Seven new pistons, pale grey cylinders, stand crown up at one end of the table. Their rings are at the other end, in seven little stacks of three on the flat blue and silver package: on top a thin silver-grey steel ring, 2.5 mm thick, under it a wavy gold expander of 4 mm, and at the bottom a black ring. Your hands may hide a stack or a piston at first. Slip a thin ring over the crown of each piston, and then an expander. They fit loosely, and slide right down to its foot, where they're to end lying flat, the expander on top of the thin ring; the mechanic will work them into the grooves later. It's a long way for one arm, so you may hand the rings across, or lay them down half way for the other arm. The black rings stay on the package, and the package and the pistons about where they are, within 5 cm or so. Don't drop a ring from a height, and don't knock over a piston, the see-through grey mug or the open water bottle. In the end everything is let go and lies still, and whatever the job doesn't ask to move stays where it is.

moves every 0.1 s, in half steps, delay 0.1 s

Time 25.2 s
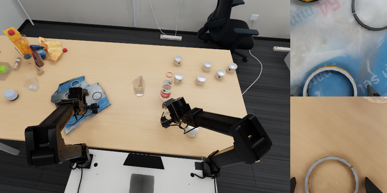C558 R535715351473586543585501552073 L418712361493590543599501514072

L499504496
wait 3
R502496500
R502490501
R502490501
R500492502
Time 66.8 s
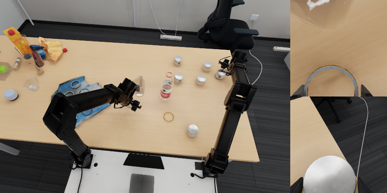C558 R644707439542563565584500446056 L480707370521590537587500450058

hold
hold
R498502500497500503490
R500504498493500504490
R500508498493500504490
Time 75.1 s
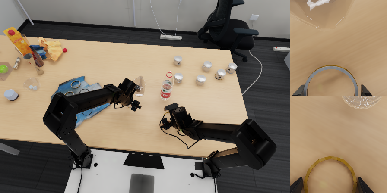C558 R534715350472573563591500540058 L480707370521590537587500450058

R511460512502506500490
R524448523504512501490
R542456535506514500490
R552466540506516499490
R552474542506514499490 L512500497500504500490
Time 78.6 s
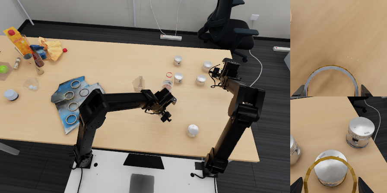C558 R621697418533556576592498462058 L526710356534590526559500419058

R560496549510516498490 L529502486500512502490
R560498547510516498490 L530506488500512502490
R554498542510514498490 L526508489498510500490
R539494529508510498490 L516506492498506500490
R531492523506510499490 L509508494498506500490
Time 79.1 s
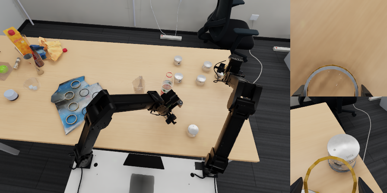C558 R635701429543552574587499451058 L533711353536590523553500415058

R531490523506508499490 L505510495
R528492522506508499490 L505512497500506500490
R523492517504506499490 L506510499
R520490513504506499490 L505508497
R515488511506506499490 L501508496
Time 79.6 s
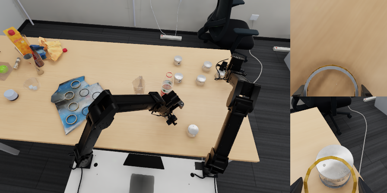C558 R639702433546551573585499447058 L534713353537590522551500414058

R510494508504504499490 L501510498
R508496508 L500512498
R506498509 L500514498
R506498509 L500512498
R506490507506500499490 L500508498
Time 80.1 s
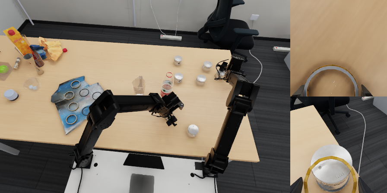C558 R640705434547552572584499446058 L535715353537591522551500414058

R506482507508500498490
R504480507508500498490
R501482506506500499490
R501484506
R501484506
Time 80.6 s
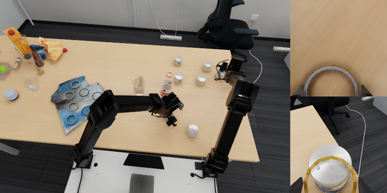C558 R641705434547551572584499446058 L535716353537591522550500414058

R501486506
R501488504
R500490502
R500492502
R500494502
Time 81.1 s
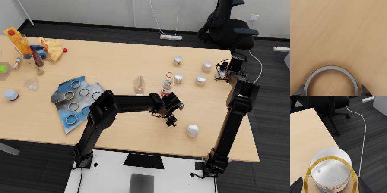C558 R641705434547550573584500446058 L535716353537590522550500414058

R500494500
hold
hold
hold
hold
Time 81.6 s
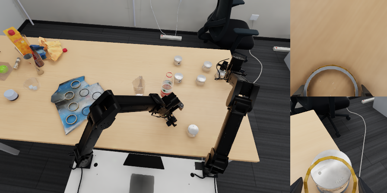C558 R641704435547549573584500446058 L535716353537590522550500414058

hold
R503504505
R507508511
R510514514
R509526510
R506524507
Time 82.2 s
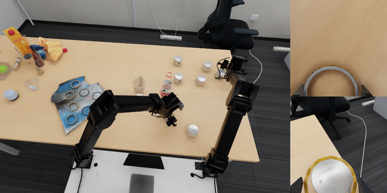C558 R643703437548548574584501446058 L535716353537590522550500414058

R506518507
R505514505
R502516501
R502516500
R500516500
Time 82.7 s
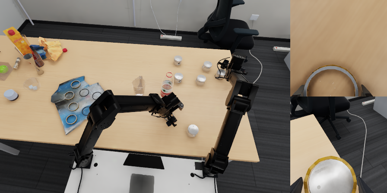C558 R643704438548548574584501446058 L535716353537590522550500414058

R502516500
R502514500
R502512501495500503490
R503508503493500504490
R503508503487500507490
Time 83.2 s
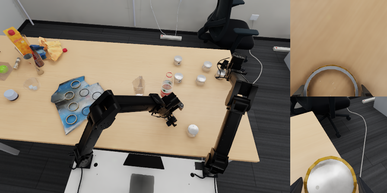C558 R644705439547550573584500446058 L535716353537590522550500414058

R502510501482500511490
R500518498481500513490
R499524494479502514490
R497522495486502510490
R496516493491500506490
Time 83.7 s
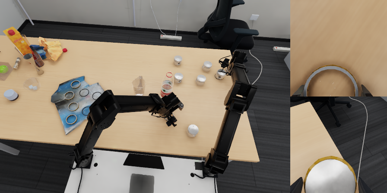C558 R644706439543561566584500445058 L535716353537590522550500414058

R499508496
R500502500
hold
hold
hold
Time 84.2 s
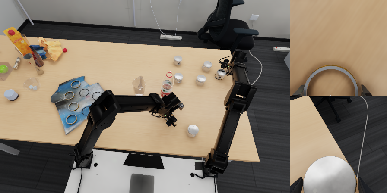C558 R644707439542564565584500446058 L535716353537590522550500414058

hold
hold
hold
R500502498498500500490 L500500500500502500516
R500504498495500503490 L500498500500502500516
R500506498495500503490 L499490502500500502511
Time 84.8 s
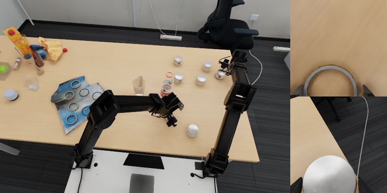C558 R644707439541565564584500445058 L535716352538590520549499413071

R500512498495500503490 L497480505
R500510498496500501516 L491462506502492500500
R500506498498500500516 L487446507503484497500
R500488498500500500511 L469452506503480497500
R500474498 L453470502502478500500
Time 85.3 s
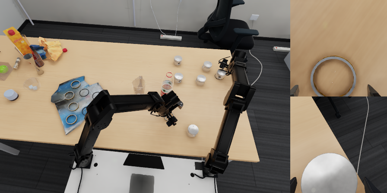C558 R644709439541567562584500445072 L532710352535591522553500415072

R490454492500494500500 L444484500502478500500
R481438484500488500500 L443486504501478498500
R464446472500484500500 L448484507503478495500
R451468461500482498500 L450484507505476495500
R444484459500482498500 L448486507505476497500
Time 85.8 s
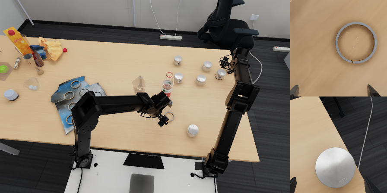C558 R640701434536569563587500451072 L518708350530592527566501425072

R441484462501480498500 L448488505503478497500
R437482465503480497500 L448490507503478497500
R439484464505482497500 L448490505503478497500
R441486464503482497500 L448490505503478497500
R441486464504480499500 L446490506505478497500
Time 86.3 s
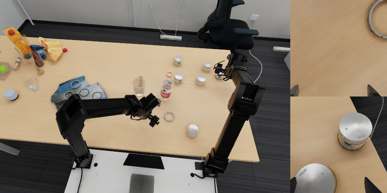C558 R625701421526570566593500464072 L502707349525591532578501437072

R441488462504480499500 L446490506505478497500
R441490462503482497500 L446490508503478497500
R439490462501482498500 L446492506503478497500
R439488462501480498500 L443492504504478499500
R440490460502480500500 L443494502504478499500
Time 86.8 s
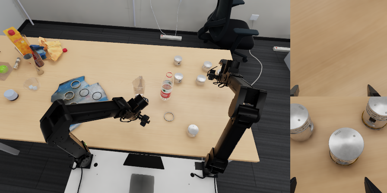C558 R611700410517570569597500477072 L488706349520591537587501451072

R440492458502482500500 L443494504502476500500
R440494460502482500500 L441494503502478500500
R440494460501482498500 L441494503502478500500
R440494460501480498500 L441494503502478500500
R438494458502480500500 L441496503502478501500
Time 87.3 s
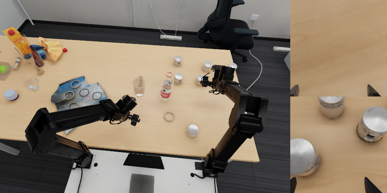C558 R597699399507571570600499490072 L474706348514591540594500466072

R440494458502482500500 L440496501502478501500
R440496458500482500500 L440496501502478501500
R440496458500482500500 L440494501502478501500
R439500456500482500500 L440494501502480501500
R439504454498480500500 L438496501502480501500
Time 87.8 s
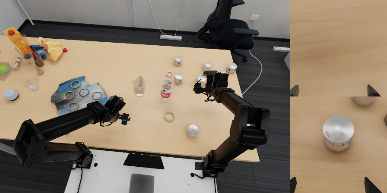C558 R583698389497571571600500504072 L460705347507591542598501482072

R439504454498480499500 L438498499502480501500
R439504454498482499500 L440496499502480501500
R440508453498482500500 L442496498500480500500
R444512452498484499500 L442498498500482500500
R442512453498482499500 L444498498500482500500
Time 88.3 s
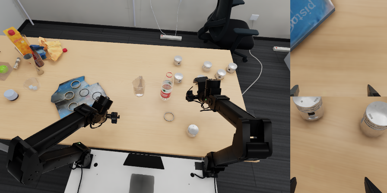C558 R569699378487572569598500518072 L445705346500590543600500500072

R442512453498482499500 L444496498500484502500
R444514452498484500500 L444496498500484502500
R444516452498484500500 L441498497500484502500
R445516454498484500500 L442498498500482500500
R445516456500486500500 L444498498500484500500
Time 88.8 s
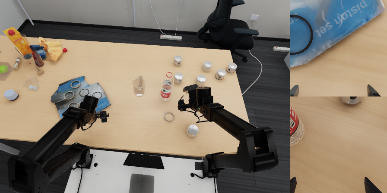C558 R557702368478573565595500531072 L432705345493590543599501515072

R445518456500486500500 L444498498500484500500
R446520458500486500500 L444496498500484500500
R446520460500484500500 L444496498500484502500
R446520460500484500500 L444496498500484502500
R448520460500486500500 L446496499500486500500
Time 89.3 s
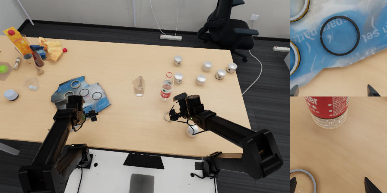C558 R543706358470574561590500544072 L418705344486591540595501531072

R469512475500492500500 L466496503502492500500
R477518483500494500500 L471494507504494501500
R480524485502492500500 L467492508504492501500
R479528481500490500500 L465492507502490501500
R484518487500494500500 L475490508502494501500
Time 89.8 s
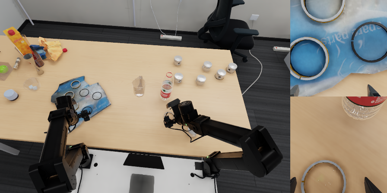C558 R536711352465574557586501551072 L409705343483591538592500540072

R490512494 L477492508505496503500
R498510499 L477492508504496501500
R500510498 L479492507502496501500
R500508498 L481494507502496501500
R500508498 L481492507505496503500
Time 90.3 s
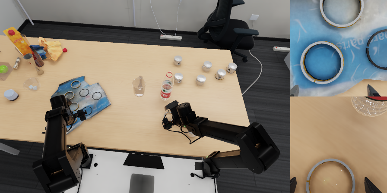C558 R535713351464574557585501553072 L404705342481591537589500545072

R500510498 L482492509504496501500
R501510498 L482492509502496501500
R501506498 L487492507
R500504500 L492492508
R502504500 L494492508
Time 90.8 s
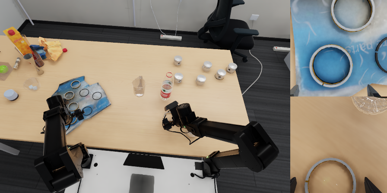C558 R535714351464574557585501553072 L402705342480591536588500547072

L494492508
L496492507
L496492509
L496494507
L497496505
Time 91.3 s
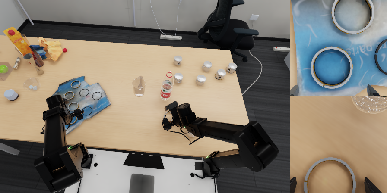C558 R535715351464574557585501553072 L401705343480591537588500547072

hold
hold
hold
R500500498500500500473
R500500500500500500473
R498500500500500500485
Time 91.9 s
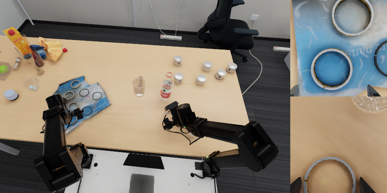C558 R535715351464574557585501553057 L401704344479590537588500547072

R498500500500500500490
R498498500500500500490
R498498500500500502490
hold
hold
R500488500
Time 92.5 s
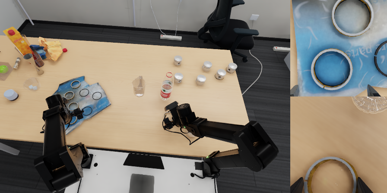C558 R535715351464574557585501553057 L401704344479590537588500547072

R500476500
R514462507502506500490
R528456511502512500490
R545464523504518499490
R555476529503520497490
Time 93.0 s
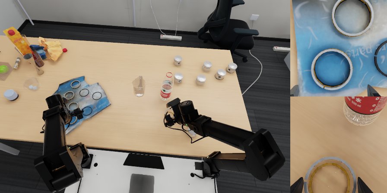C558 R537707353465572560587500550057 L401704344479590537588501547072

R560482532501518498490
R558480535504516499490
R557480535504514501490
R555480536504514501490
R550480541506514500490
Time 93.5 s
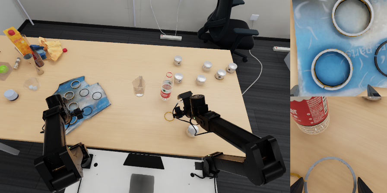C558 R553701362477569569594498533057 L401704344479590537588501547072

R548484543504516499490
R545482548506516500490
R545480553506516500490
R541482555506516500490
R540482558506516500490
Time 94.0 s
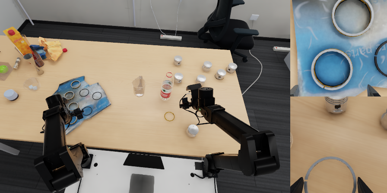C558 R564698374488567573598497519057 L401704344479590537588501547072

R538482558508516500490
R536482561509518502490
R535484563509518502490
R533484566507518502490
R533484566506518500490
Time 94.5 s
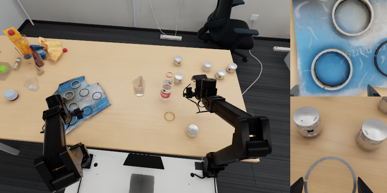C558 R571695388497563577600497507057 L401704344479590537588501547072

R533486564508520500490
R535488563508520500490
R537490563507520502490
R539490564507520502490
R539494562506520500490
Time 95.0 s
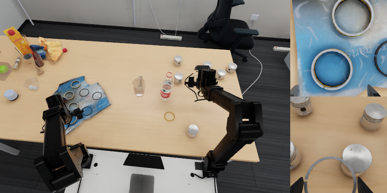C558 R578694404508560580600497492057 L401704344479590537588501547072

R540496560508520500490
R542498559508520500490
R544502559509520502490
R546504558509520502490
R546508556508518500490
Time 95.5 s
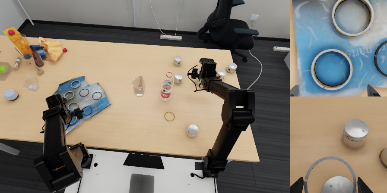C558 R588696418520556580597498477057 L401704344479590537588501547072

R547508556508518500490
R547510554506520500490 L494510510
R544508549506518500490 L490516517
R531506531504514501490 L491514515
R527506524504512501490 L494516508
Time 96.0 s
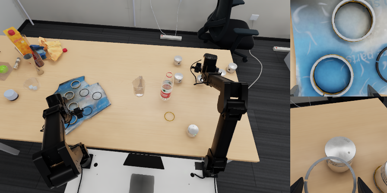C558 R597699430530553579594498465057 L400706346479590538588501547072

R525504525504510501490 L497518505
R524504523504510501490 L497518503
R521500519504508499490 L497514503
R519500516502508500490 L499512502
R515498511502506500490 L500508502
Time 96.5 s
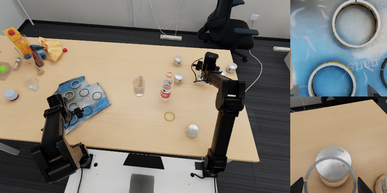C558 R600701435534551579592499460057 L399709347479590538588501547072

R509506504 L500510500
R507510502 L501514498
R507512504 L501516498
R507510504 L501514498
R507502504 L501510498
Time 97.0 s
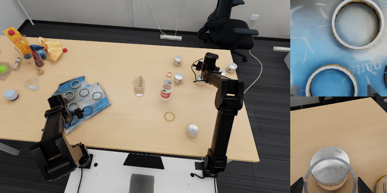C558 R601704436536552578591499459057 L399711347479590538588501547072

R507496502 L501506498
R505494503 L501504498
R504494501 L501504498
R504494501 L501504498
R504494501
R504496501
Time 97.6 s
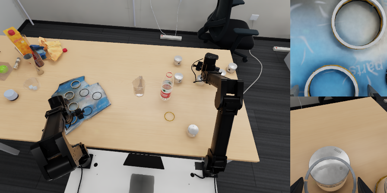C558 R602704437536551578591499459057 L399712347479590537588501547072

R504496501
R502496501
hold
hold
hold
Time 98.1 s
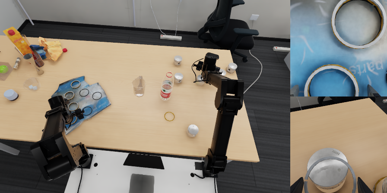C558 R602704437536551578591499458057 L399712347479590537588501547072

hold
R500504506
R502508514
R501514518
R500518516
R503514512
R504512507
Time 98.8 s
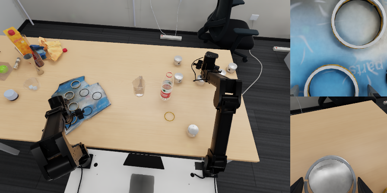C558 R602705441536550579591500458057 L399712347479590537588501547072

R503508503
R500508500
R500508498 L500500500500500500474
R500508498 L500500500500500500474
R500508500 L500500500500500500485
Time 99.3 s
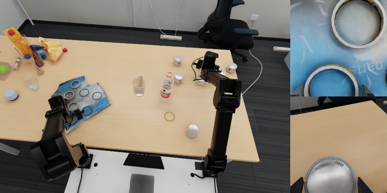C558 R603705442537550579591500458057 L399712347479590537588501547060

R498506500 L500500500500500500489
R499504502495498503490 L500488500500500500489
R501504504493500504490 L500476500500500500489
R501506504487500507490 L504466501500504500490
R500510502482500509490 L510466499500508500490
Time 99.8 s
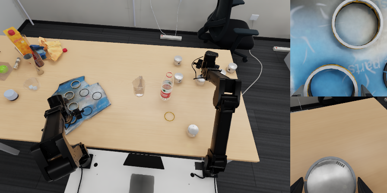C558 R603706443535554576591500458057 L399709347479590538588501547058

R500516498480500509490 L522474498500510500490
R499522494478500510490 L531482498500512498490
R499522494482500509490 L533488500498512499490
R499520494486500508490 L533492502498510500490
R499520496491500504490 L533494500500510500490
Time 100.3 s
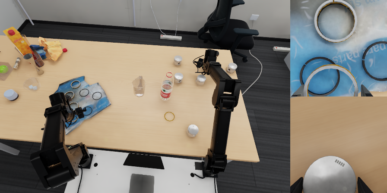C558 R603708443531566568591500458057 L405705348484590540593500537058

R499522496495500503490 L532496498500508500490
R500516498496500501517 L534500497498508500490
R500508498498500500517 L534500497498508500490
R500490498500500500512 L532500498498508500490
R500474498 L532502496498508500490
